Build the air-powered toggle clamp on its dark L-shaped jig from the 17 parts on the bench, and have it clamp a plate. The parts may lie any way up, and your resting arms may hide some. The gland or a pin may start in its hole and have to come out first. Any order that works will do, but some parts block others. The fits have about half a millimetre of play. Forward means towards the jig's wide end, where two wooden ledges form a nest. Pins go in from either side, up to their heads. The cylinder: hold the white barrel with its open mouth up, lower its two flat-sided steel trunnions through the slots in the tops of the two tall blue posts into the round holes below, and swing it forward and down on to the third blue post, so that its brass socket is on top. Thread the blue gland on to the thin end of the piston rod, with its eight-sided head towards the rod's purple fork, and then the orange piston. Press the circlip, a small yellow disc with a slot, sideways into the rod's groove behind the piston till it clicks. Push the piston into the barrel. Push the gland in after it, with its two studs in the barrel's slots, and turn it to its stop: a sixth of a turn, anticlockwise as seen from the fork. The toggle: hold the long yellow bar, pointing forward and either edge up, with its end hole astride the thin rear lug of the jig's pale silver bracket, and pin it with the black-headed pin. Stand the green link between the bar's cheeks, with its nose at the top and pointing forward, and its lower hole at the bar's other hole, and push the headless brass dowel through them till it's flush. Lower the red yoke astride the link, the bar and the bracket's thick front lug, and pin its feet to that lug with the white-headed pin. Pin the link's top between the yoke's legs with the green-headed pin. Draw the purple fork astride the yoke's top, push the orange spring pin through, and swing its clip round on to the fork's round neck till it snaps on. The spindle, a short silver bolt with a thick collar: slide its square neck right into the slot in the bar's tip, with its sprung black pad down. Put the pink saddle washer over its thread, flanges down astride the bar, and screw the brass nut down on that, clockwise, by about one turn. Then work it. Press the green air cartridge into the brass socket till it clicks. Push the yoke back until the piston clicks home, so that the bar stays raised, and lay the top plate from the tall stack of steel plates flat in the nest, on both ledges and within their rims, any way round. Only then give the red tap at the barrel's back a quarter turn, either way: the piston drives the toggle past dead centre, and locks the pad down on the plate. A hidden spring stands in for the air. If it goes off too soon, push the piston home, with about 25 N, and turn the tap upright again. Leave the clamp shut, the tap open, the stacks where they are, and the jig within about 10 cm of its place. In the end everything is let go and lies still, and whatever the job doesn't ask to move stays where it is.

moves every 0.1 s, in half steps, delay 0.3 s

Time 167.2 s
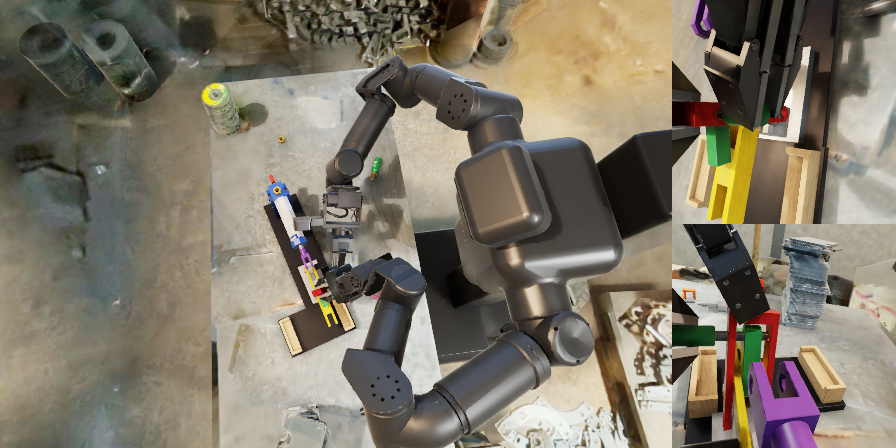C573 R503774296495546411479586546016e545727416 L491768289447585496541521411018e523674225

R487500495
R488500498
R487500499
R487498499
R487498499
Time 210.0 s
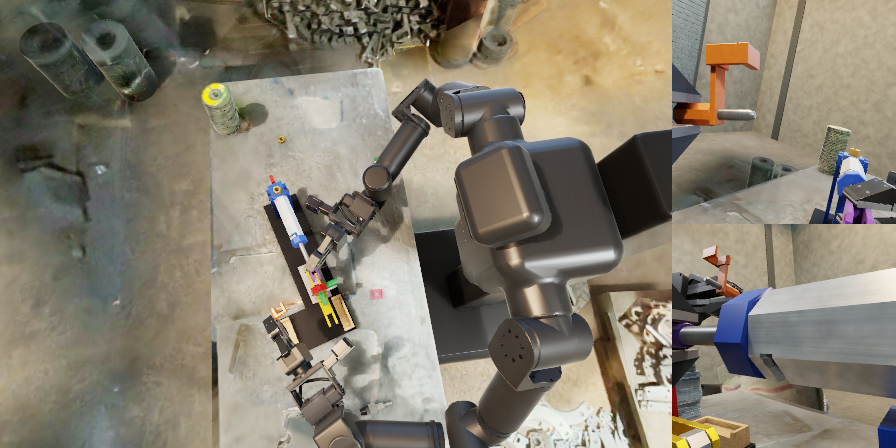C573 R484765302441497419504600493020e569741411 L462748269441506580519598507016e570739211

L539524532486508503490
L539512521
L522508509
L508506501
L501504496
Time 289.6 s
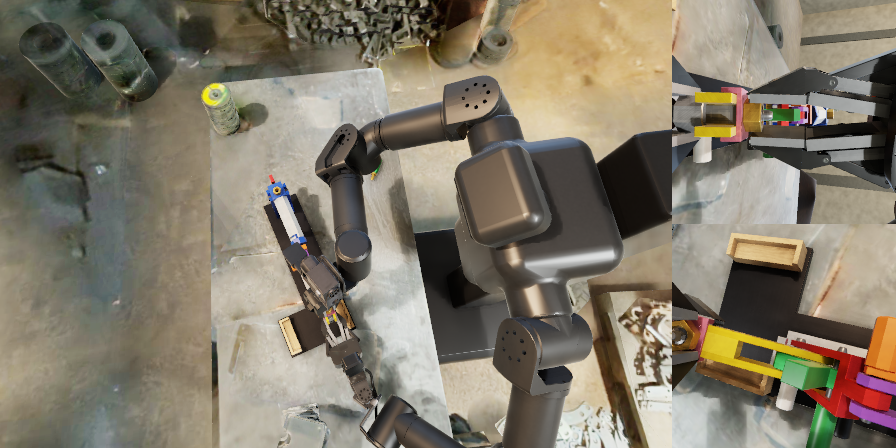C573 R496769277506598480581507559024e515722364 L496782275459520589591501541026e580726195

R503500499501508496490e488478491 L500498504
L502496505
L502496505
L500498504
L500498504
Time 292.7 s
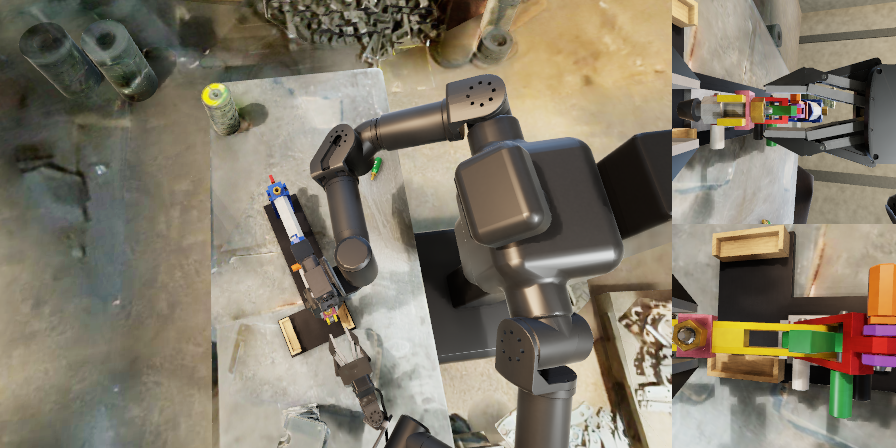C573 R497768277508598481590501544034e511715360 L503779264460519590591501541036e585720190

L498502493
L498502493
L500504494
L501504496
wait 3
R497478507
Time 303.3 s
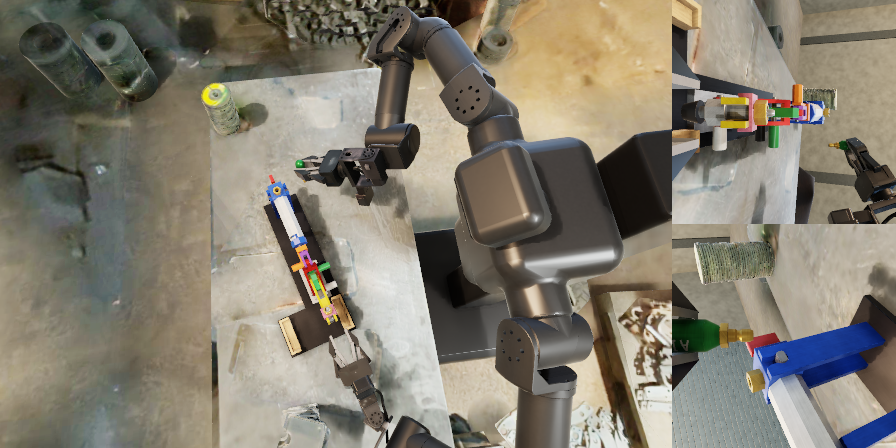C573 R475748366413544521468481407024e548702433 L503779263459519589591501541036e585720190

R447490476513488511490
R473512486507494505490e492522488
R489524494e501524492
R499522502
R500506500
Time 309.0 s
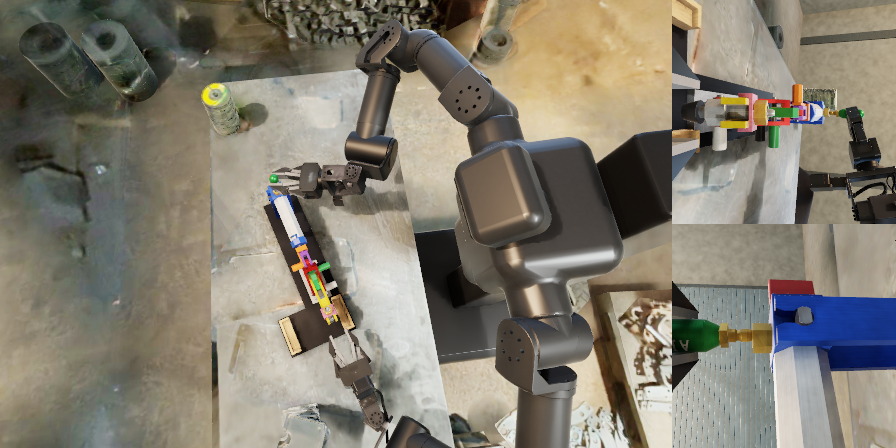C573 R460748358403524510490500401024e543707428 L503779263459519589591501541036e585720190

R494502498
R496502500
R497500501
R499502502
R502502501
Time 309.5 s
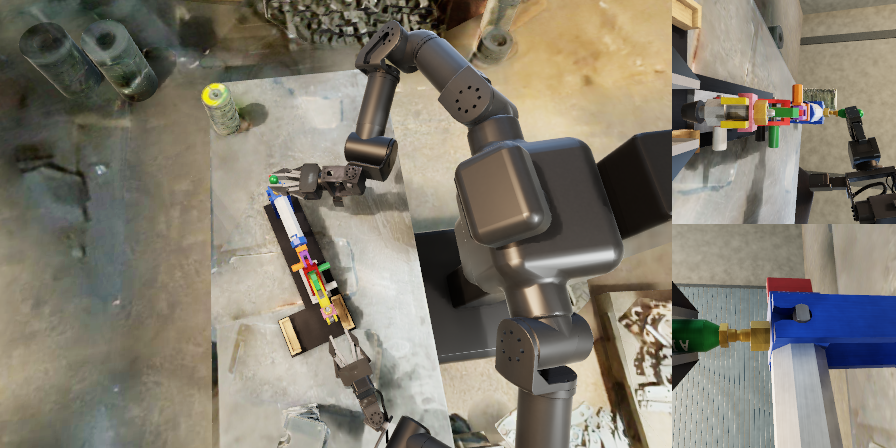C573 R459748357404524510490500400024e543708428 L503779263459519589591501541037e585720190

R502506501
R500510500
R500508500
R500506500
R500504500
R500504500
R500504500
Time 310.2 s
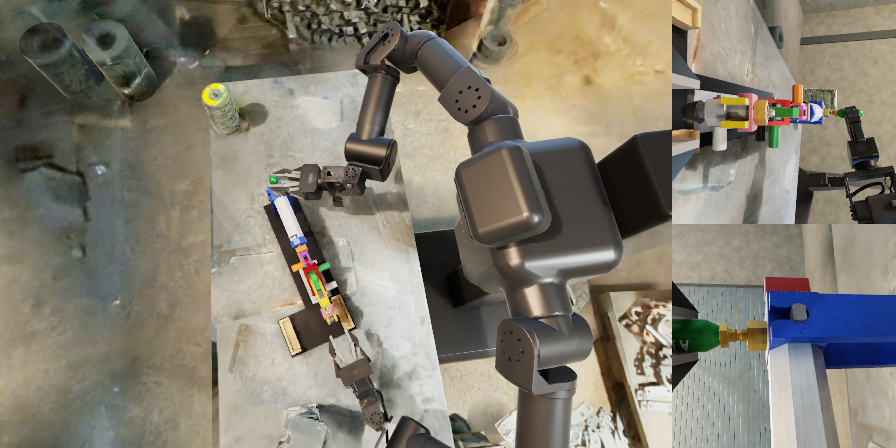C573 R459749357403524509490499400024e543708427 L503779263459519589591501541037e585720190

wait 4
R500508500
R500514500
R502516501
R502518501
R502518501
R502518501
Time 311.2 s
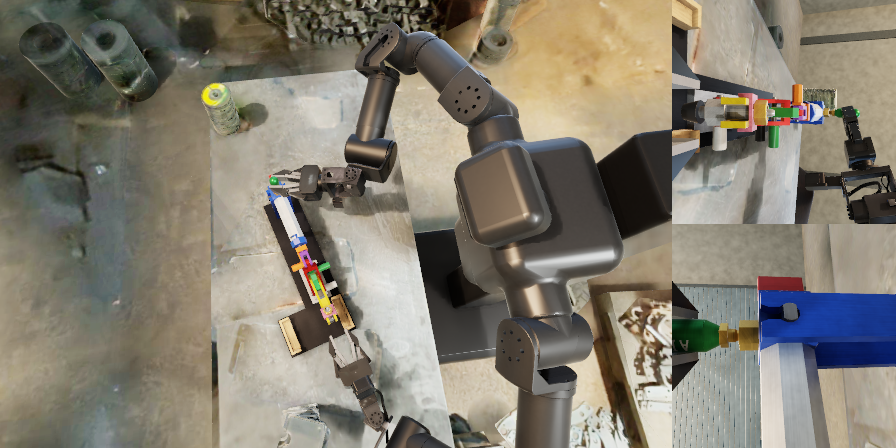C573 R459751357403524509490499400024e543709427 L503779263459519589591501541037e585720190

R500514500
R502512501
R502512501
R504512501
R504512501
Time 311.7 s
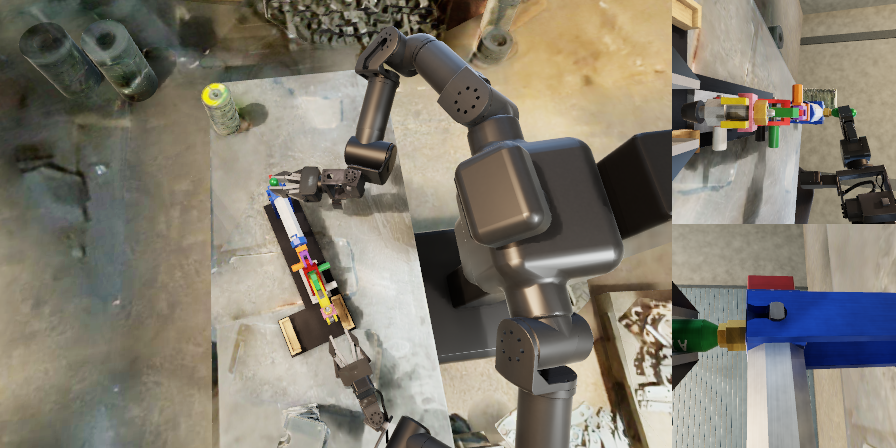C573 R459752357403523510490499401024e543710426 L503779263459519589591501541037e585720190

R504512501
R504512501
R504512501
R504512501
R504512501
R504512501
R504512501
R504512501
R502506501
R500502500
R500500500501500496514
R500500500501500498510
R500500500501500498508
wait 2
R500496500
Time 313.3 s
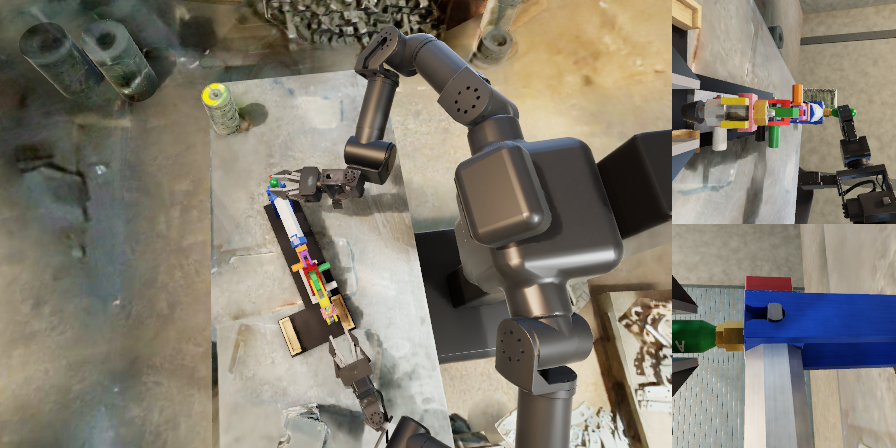C573 R459753357404525510490499401032e542710426 L503779263459519589591501541037e585720190

R500496500
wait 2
R522490498 L493480485497500501540
R546484496 L489460468494502500540
R560480495497500497500 L479428447485506501540
R563478496495504492500 L475408437478510500531
R544454504486514480492 L470392427470514501519
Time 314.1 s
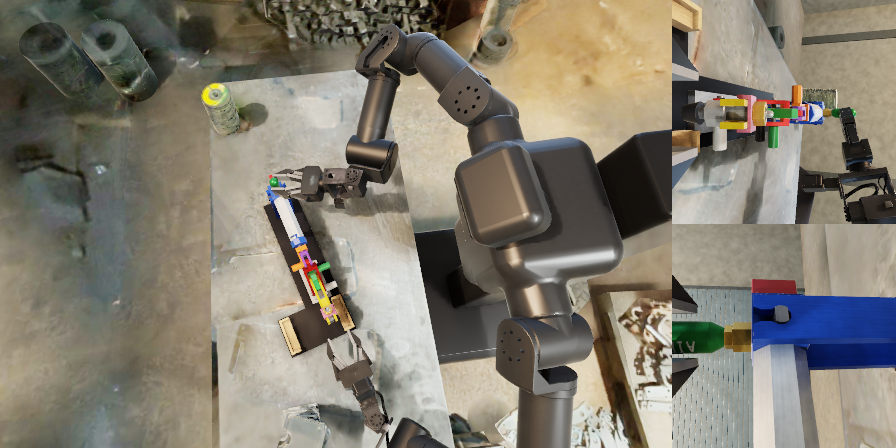C573 R460751357404525510489499401033e543709427 L503778262460520589591500541048e586718190

R522436510476524467492 L471390425464516499509
R496418509471528470494 L465388416457518501500
R486426508472528468500 L464392414452520501500
R479438509472530468500 L462402413449520500500
R474444507470532467500 L462414413447522499500
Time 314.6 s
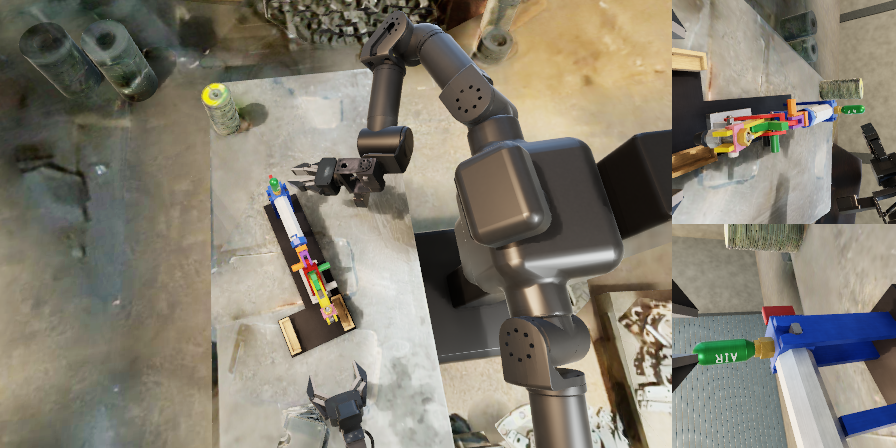C573 R473742359413546519474491404026e544703430 L498755243472545585596506528097e588697181

R470462510470532465500 L458432413446522501500
R466470511470532467500 L458448413448522502500
R465488513470534465500 L460472412449522498500
R463498514471534463500 L458490407448522497500e430522521
R463518514472534462500 L460516408454520498500
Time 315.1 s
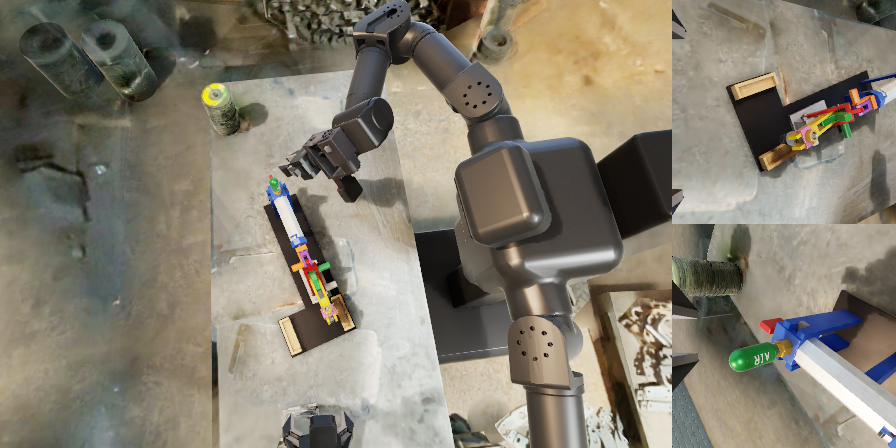C573 R469732362442578523444482419025e536697427 L491737218491582556600510502097e581692181

R463528514471534463500 L461532410460518498500
R465548514473532464500 L470542420469512497500
R464562516475530465500e479498481 L475540437481508499500
R471572515481524471500e482496485 L487536467492502499500
R472566517488518481500 L496534494e496494500
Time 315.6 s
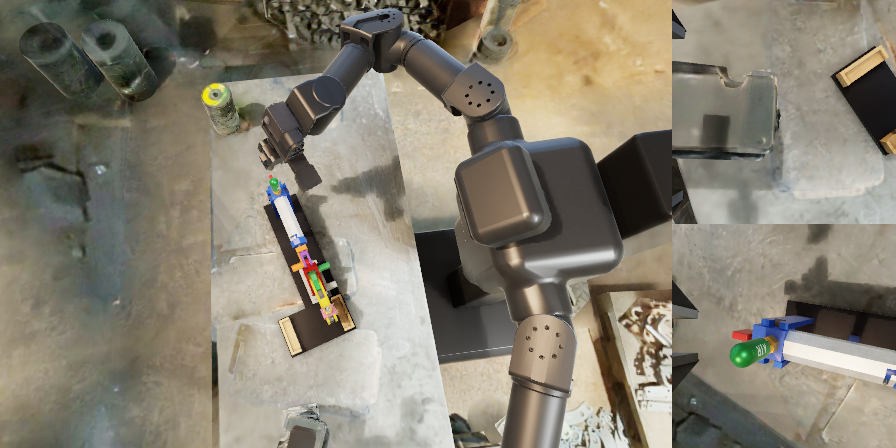C573 R461736365480597512418489444025e529698422 L482740194501599516598503480097e566696186

R487556506493508489500 L499522504e501488496
R497546503 L503506497
R503526499
R503512499e499494502
R501504498e499492502
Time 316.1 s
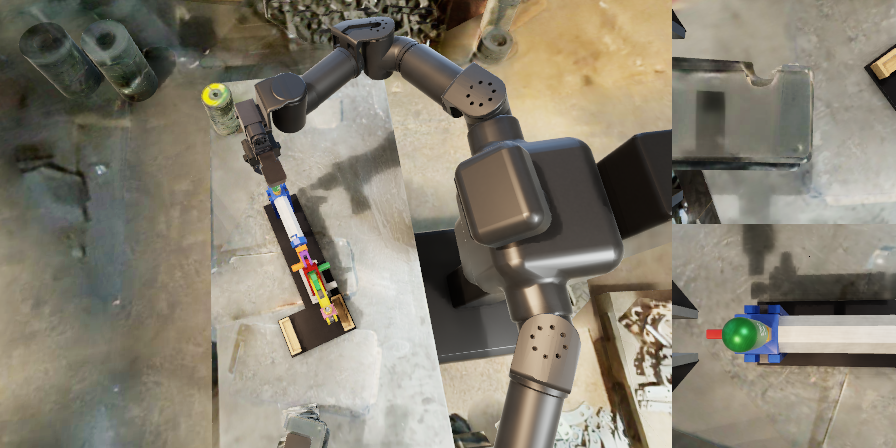C573 R455751368499600500409499459025e526699418 L479748188502599511597501478097e562696188

hold
hold
hold
hold
hold
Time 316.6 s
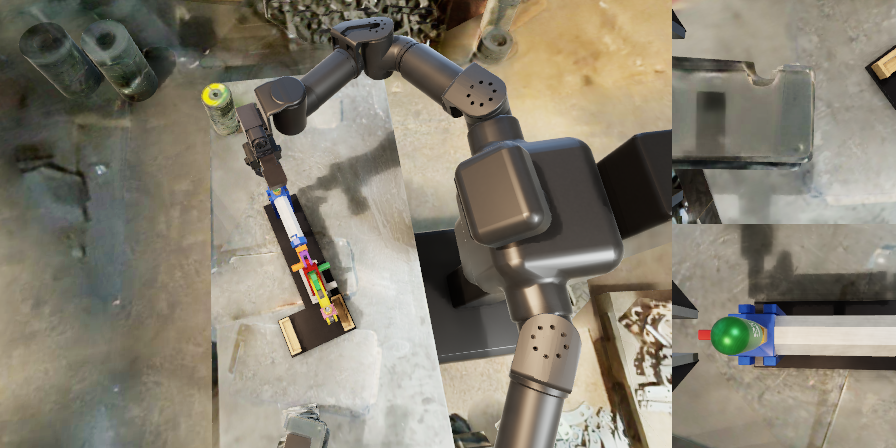C573 R456754368499600500409499459025e526699418 L479748188502599510598501478097e562696188

hold
L501518503
L500538506
L504552506
L505554508
L504546506
L503536503
L503528503
L503526503
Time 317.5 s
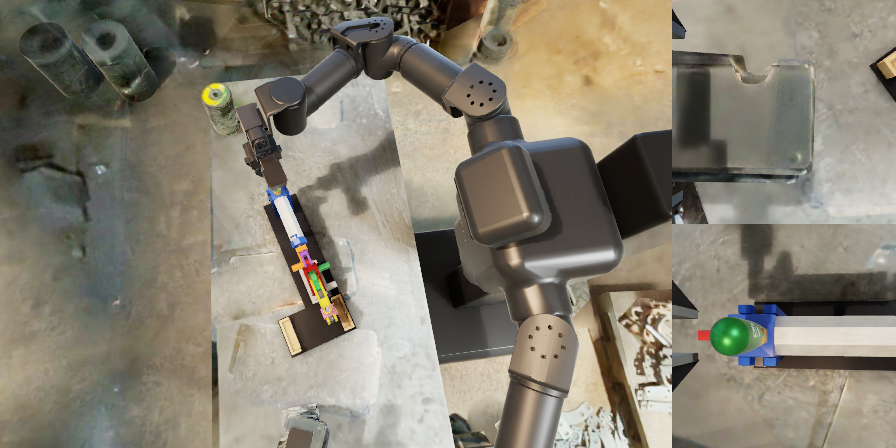C573 R456754368499600500409499459025e526699418 L479757189501599511598502478097e562698188

L502516501
L502506501e498492499
Le499490497
hold
hold
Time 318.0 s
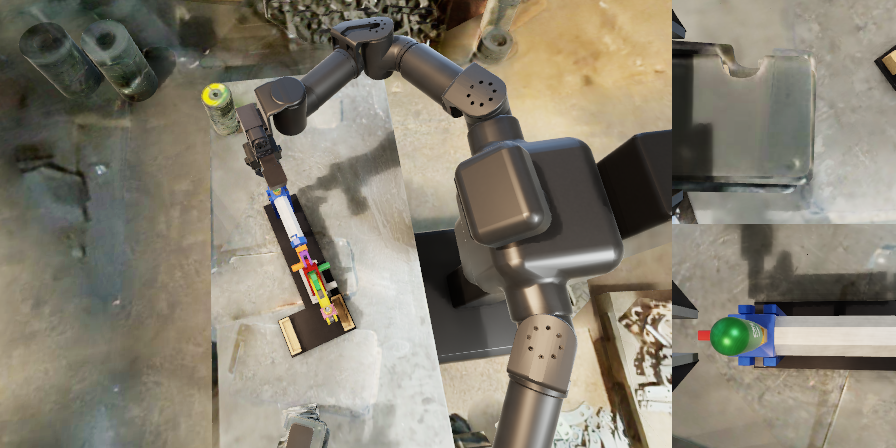C573 R456754368499600500409499459025e526699418 L479763190501599511598501478097e562700188

hold
hold
L500502500
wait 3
L501502498498500499475
L501500498498500499475
L500500500500502500482
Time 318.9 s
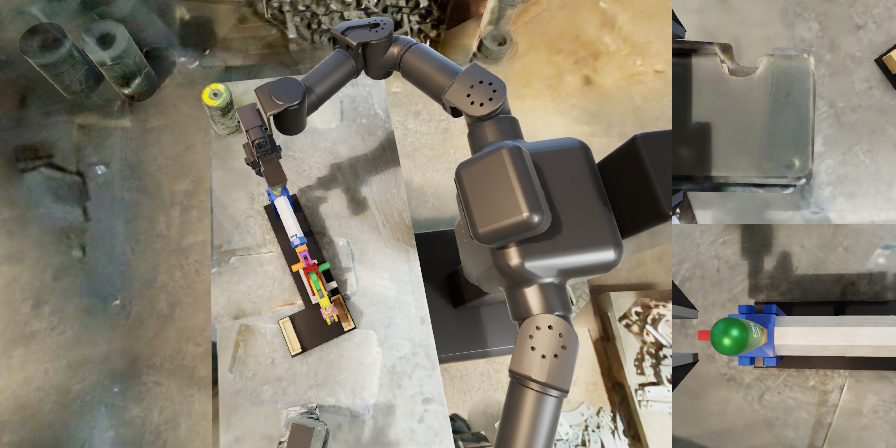C573 R456754368499600500409499459025e526699418 L480763190501599510598501478097e562699188

L499500502500502500491
L499500502500500500491
L499500502500500500490
hold
hold
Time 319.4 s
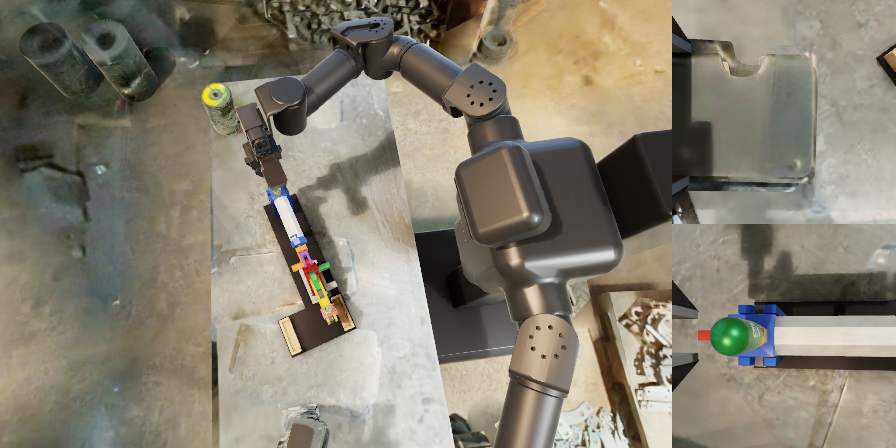C573 R456754368499600500409499459025e526699418 L480763190502599510597501478083e562699188

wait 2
L500476500
L500452500
L476438525499512504490
L452440553496526505490
L435450587497540507490
L433458599497544507490
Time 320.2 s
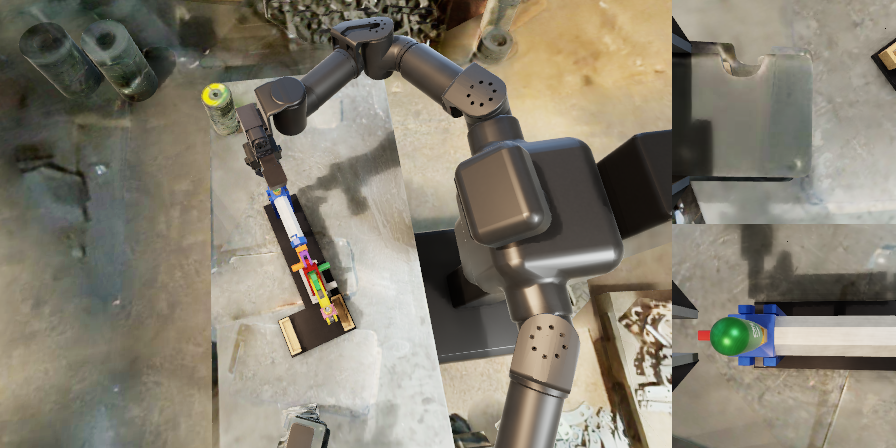C573 R456754368499600500409499459025e526699418 L480758191503600509597499476083e561698189

L442484608496544505490
L449506613497544503490
L466534613498542499490e439498554
L475548610500540500490e448500553
L490564599499536497490
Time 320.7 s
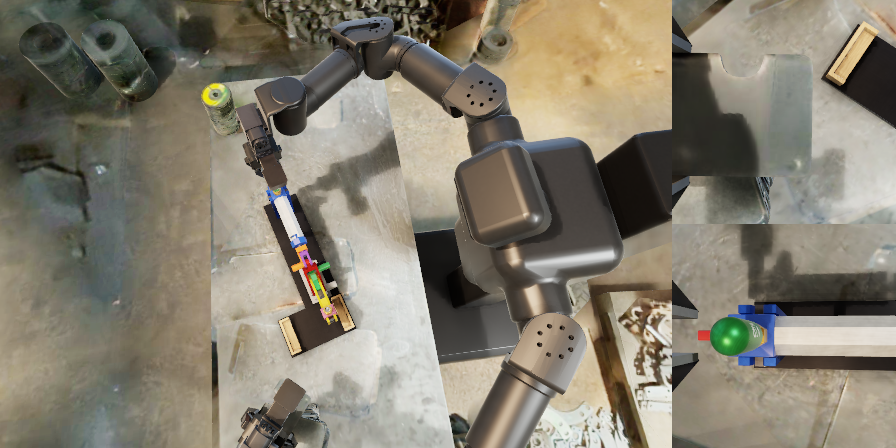C573 R456754368499600500409499459025e526699418 L466751214501600505582502443083e546697198

L500574596500532496490
L511584594501530496490
L517588592501528496490
L522584579502524494490
L524578573502522494490
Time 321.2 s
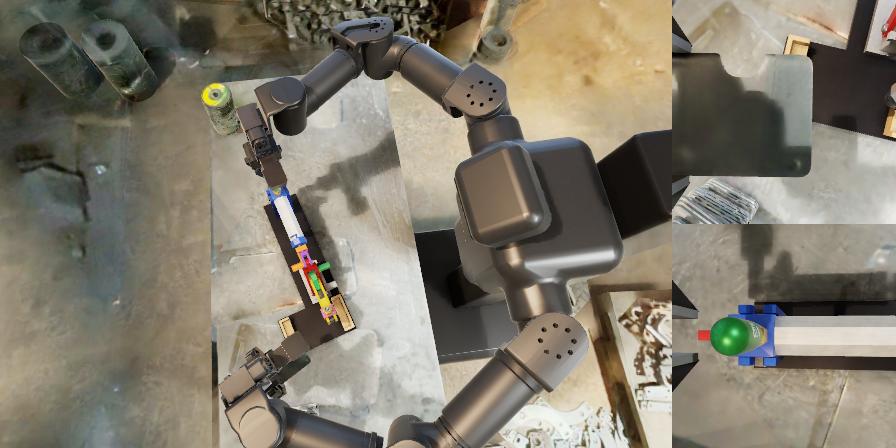C573 R456754368499600500409499459025e526699418 L462766242504600504558501418083e533701212

L520568548501514496490
L516562536501510496490
L510548514
L506536507
L503518499
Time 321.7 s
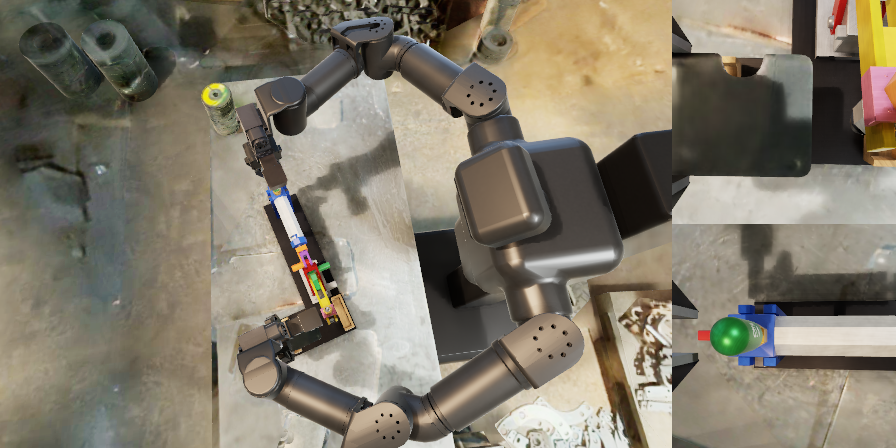C573 R456754368499600500409499459025e526699418 L466785259508600504542501409083e529709223

L500504500
hold
hold
hold
hold
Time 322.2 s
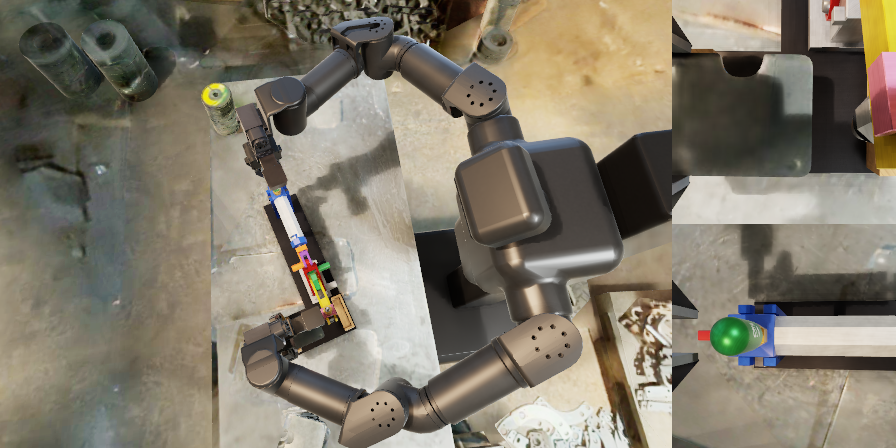C573 R456754368499600500409499459025e526699418 L468793261509599504540500408083e529711227

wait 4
L509504505
L518508509497498501490
L532514512
L539516515497500501490
L543512516
L547506518
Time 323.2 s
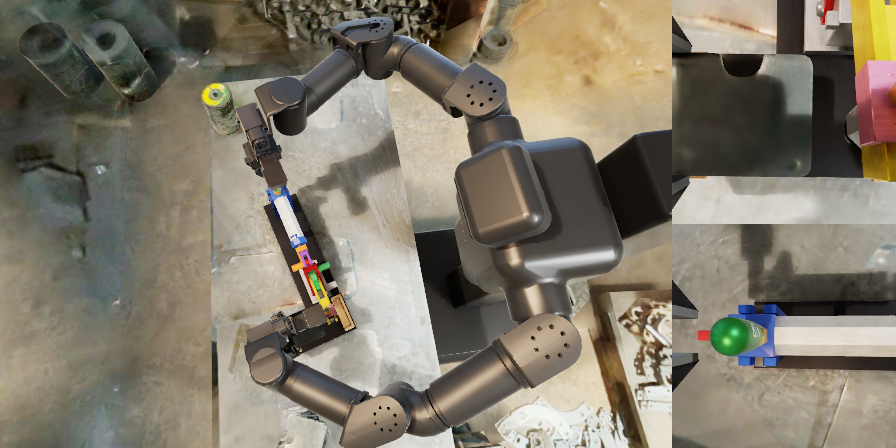C573 R456754368499600500409499459025e526699418 L469793262508600504541500409083e530712226

L548504520
L548504520
L541504516
L532504512
L518504505
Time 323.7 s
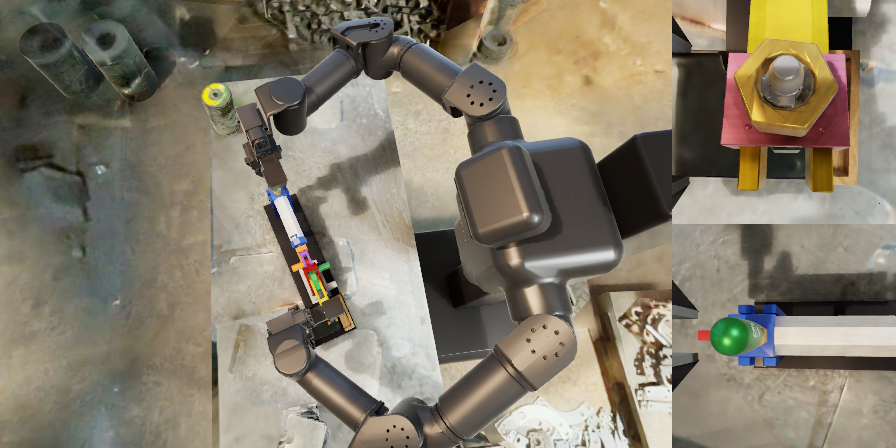C573 R456754368499600500409499459025e526699418 L479795267508600502541499409083e536716218

L508502501
hold
hold
hold
L501510498499500497490
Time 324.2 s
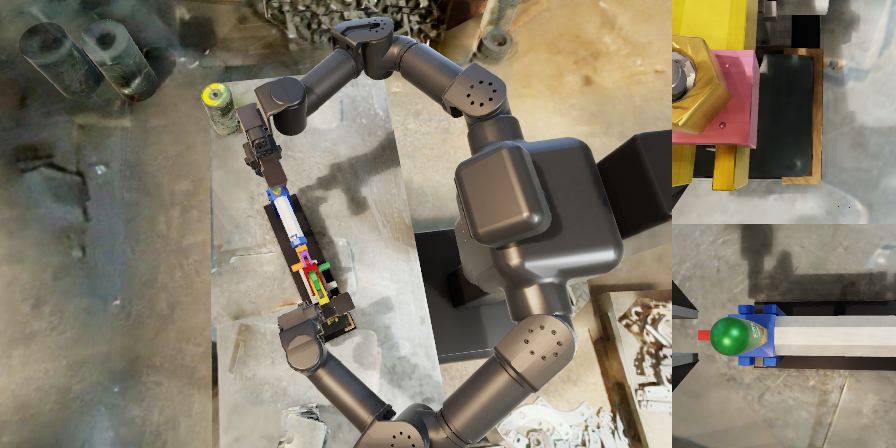C573 R456754368499600500409499459025e526699418 L485796269508600503541499409083e539717215

L498518499502502494490
L499520502
L500518500
L502516501
L502518501
L502512501
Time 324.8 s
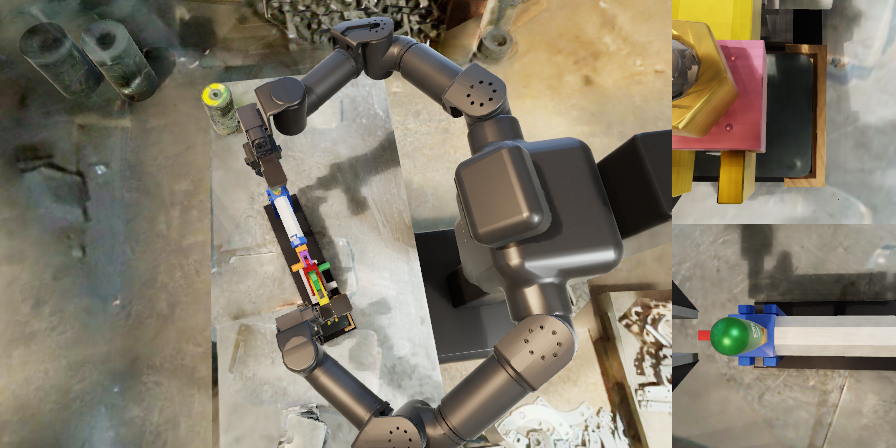C573 R456754368499600500409499459025e526699418 L485798269510599504540499408083e538718217

L502512501
L502510501
L502510501
L502510501
L502510501
L502510501
L502510501
L502510501
L504510501
L504510501
L502510501
L502510501
L502506501
L500504500
L500502500497500501516
L500502500498500499516
L502500501500500500513
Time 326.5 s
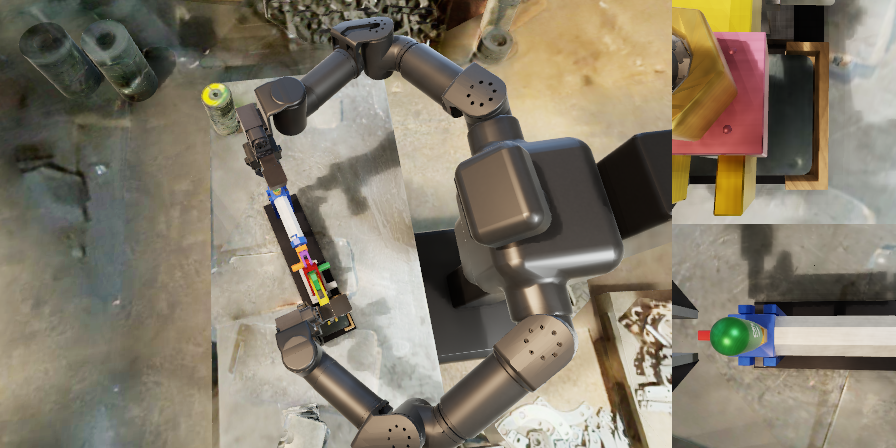C573 R456754368499600500409499459025e526699418 L485800269510599504540499408083e538718217

L503502497
L503504497
L503504499
L503504499
L503504499
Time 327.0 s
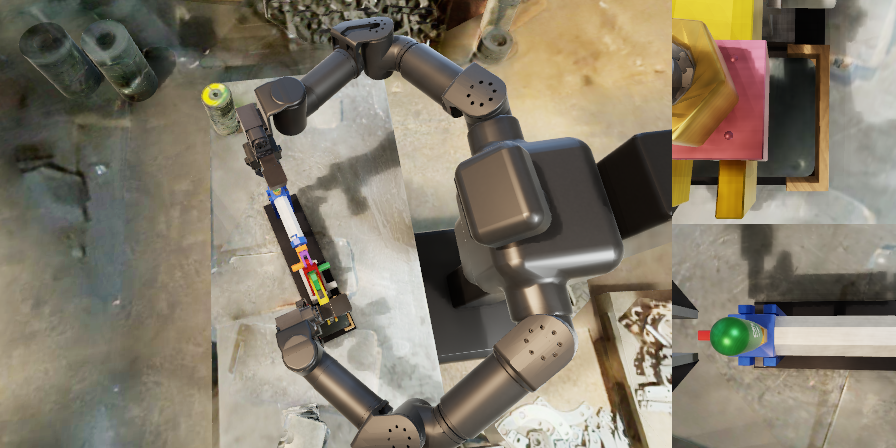C573 R456754368499600500409499459025e526699418 L485799269510599503540499408098e538718217

L503504499
L503504499
L503504499
L503504499
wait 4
L500472500
L500444500
L477410493
L461394485
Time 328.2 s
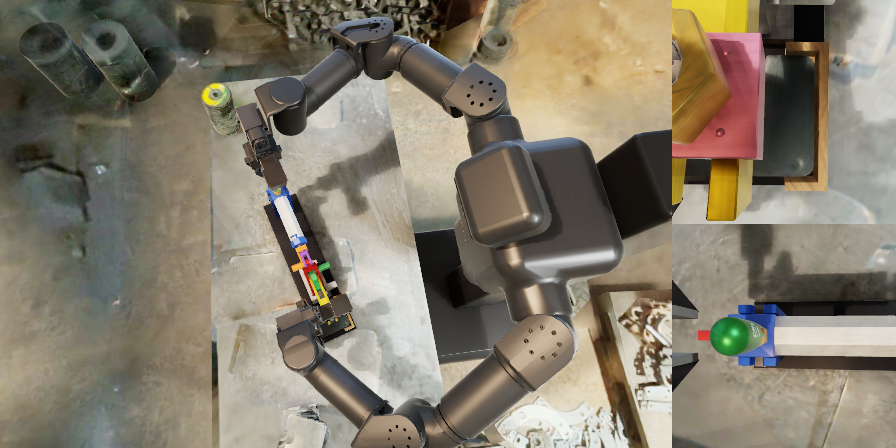C573 R456754368499600500409499459025e526699418 L485799269510599503540499409098e538718217

L438392477
L428402471
L432418472
L440430477
L455448483
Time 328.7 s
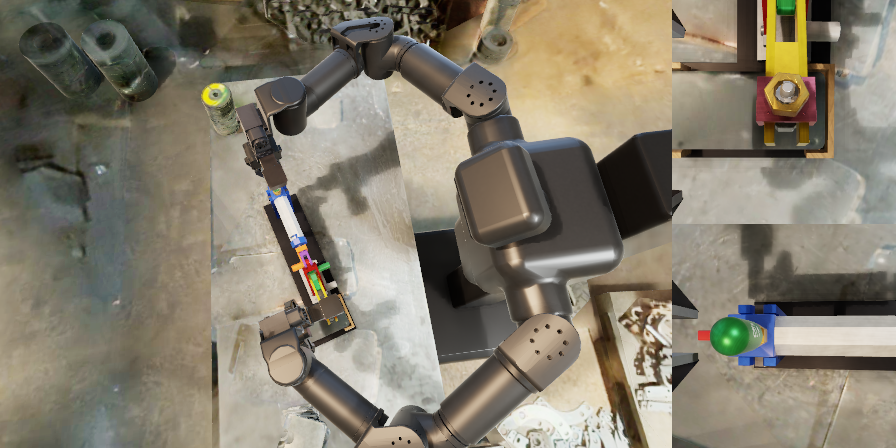C573 R456754368499600500409499459025e526699418 L478777265511599503540498408098e535710215

L466462487e477458517
L483480494e486470508
L491490495
hold
hold
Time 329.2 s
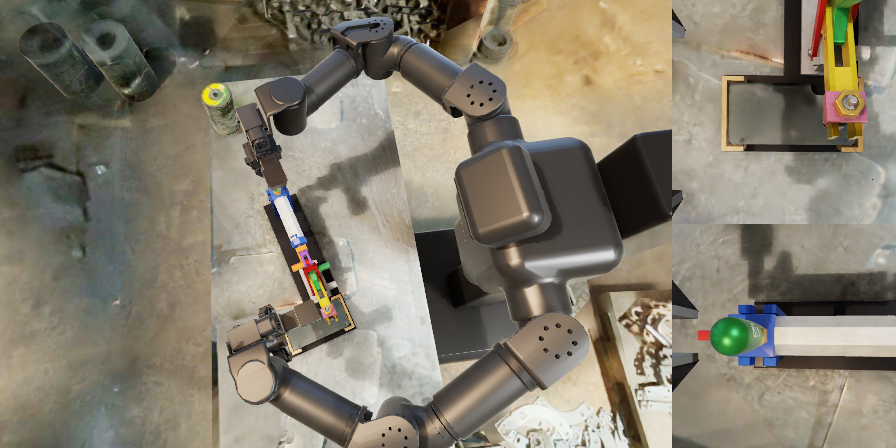C573 R456754368499600500409499459025e526699418 L466764261510599504541500409098e529701219

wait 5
R500526500
R500552500499502502500
R504566501
R504562500
R503548499
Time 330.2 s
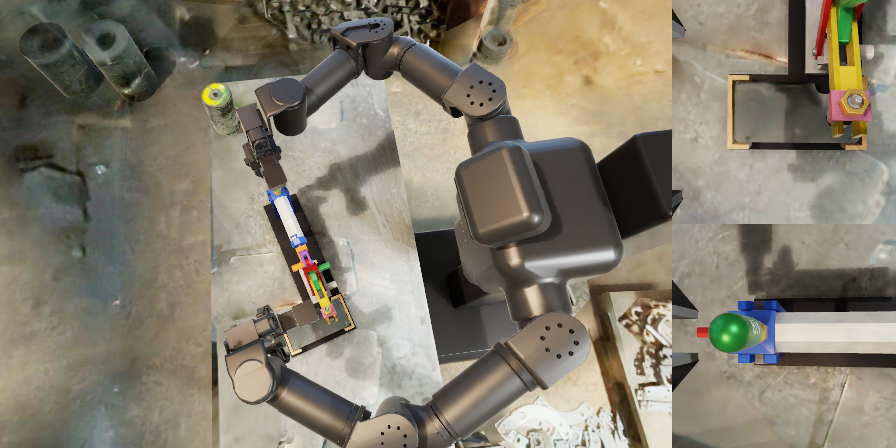C573 R455755368498600499409498459025e526699418 L466763261510599503540499409098e528700220

R503538497
R503522497
R503510497
R501504498500500500476
R501504498500500500476
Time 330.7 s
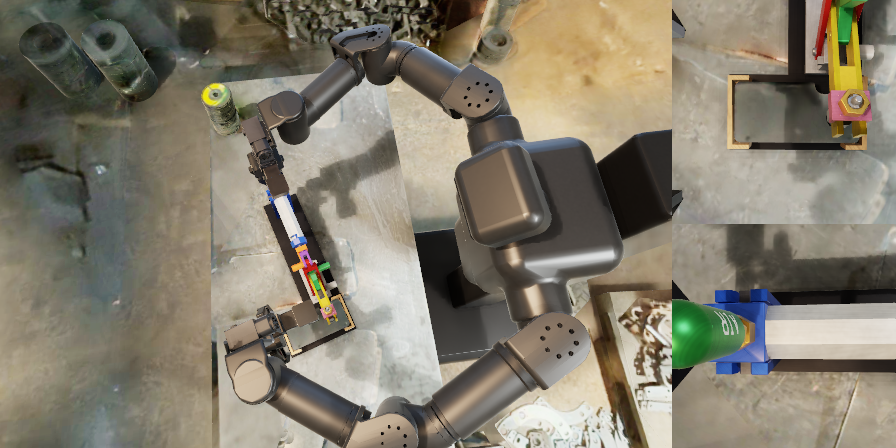C573 R455768368498600499408498460025e527703417 L466763261510599503540499409098e528700220

R501502498500500500486
R501502498500500500491
R501502498500500500491
R501502498500500500491
hold
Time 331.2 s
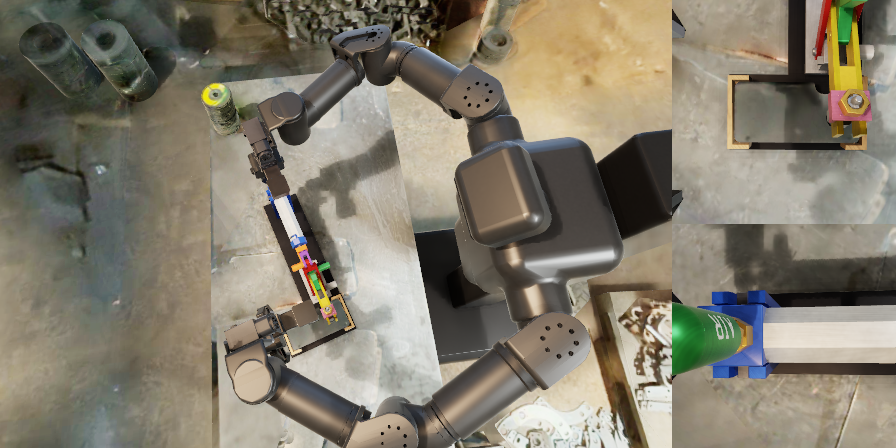C573 R456768368499600500408499460010e528704418 L466763261510599503540499409098e528700220

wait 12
R501502498494498511491
R501502498490498522491
R501502498485500533491
R501502498481500538491
R503502499481500540491
R501502498483500540491
R501502498483498540491
R503502499483498540491
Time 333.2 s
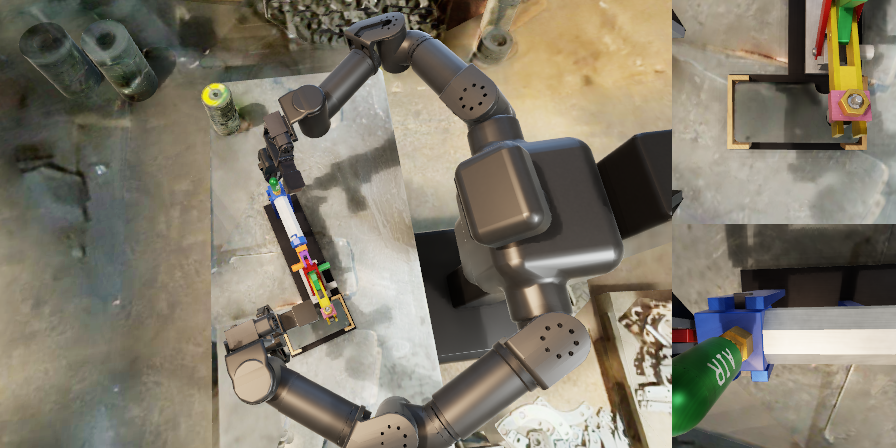C573 R456769368478597490411476461010e536703425 L466763261510599503540499409098e528700220

R500500500500500500491
R500500500500500500491
R493498497494500511491
R500498500497498507491
R491492496
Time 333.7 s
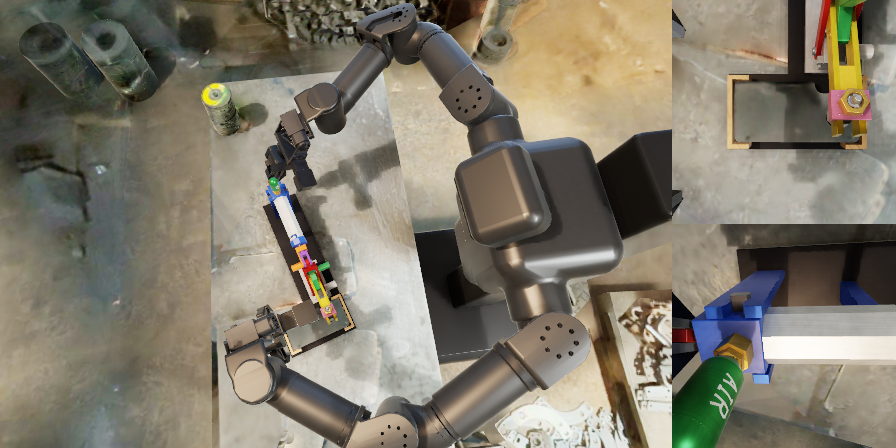C573 R456769369461590483417457464010e543701430 L466763261510599503540499409098e528700220

R491492496
R493492497
R493492497499500502515
R493492497499500502515
R493492497499500502512
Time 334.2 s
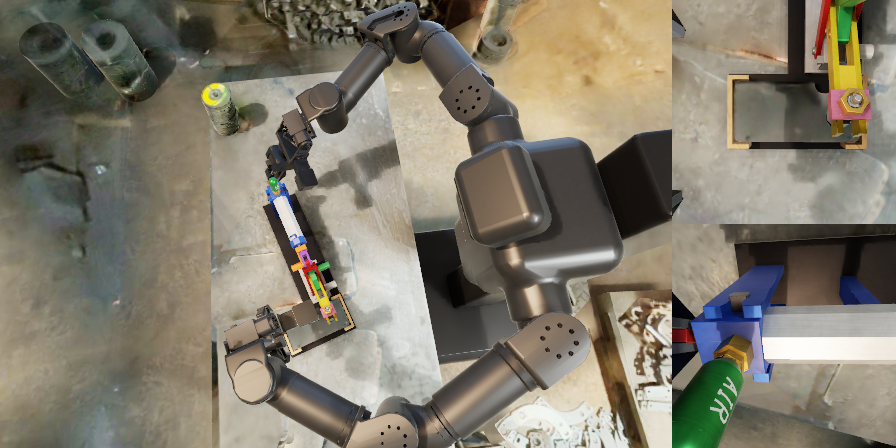C573 R455769369458589482419454464010e544701431 L466763261510599503540499409098e528700220

R496494499
R496494500
R496496500
R497496501
R497494501
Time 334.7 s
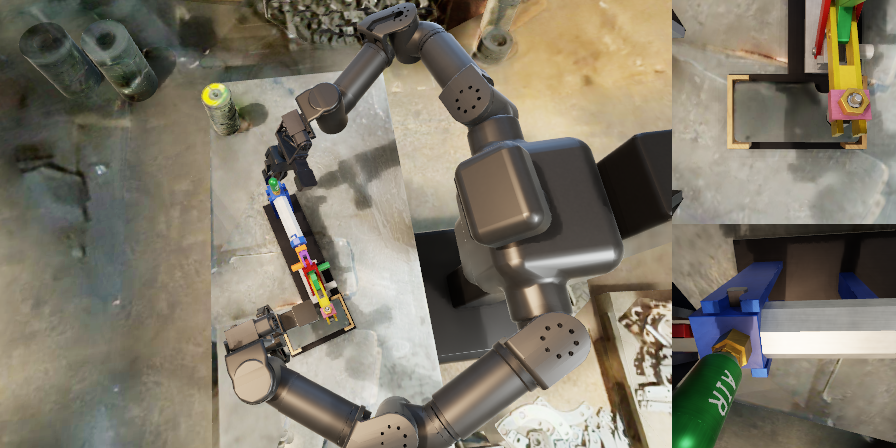C573 R455769368458589481419454465024e544701431 L466763261510599503540499409098e528700220

R497496503
R497496501
R497496501
R497496501
R497496501
R497496501
R497496501
R499496502
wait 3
R503502503499498497500
R509506505500498496500
R506506507
R504504501
R502504501501500498477
